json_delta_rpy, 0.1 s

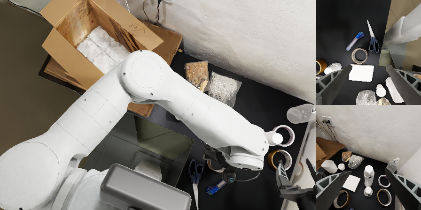R 254 -386 343, 75 29 -59, 37 -93 1, 82. L 179 -207 226, -17 -4 -98, -18 98 0, 82. Camera 146 9 1102, 15 6 -99, 39 -92 0

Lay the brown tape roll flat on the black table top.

{"done": true}
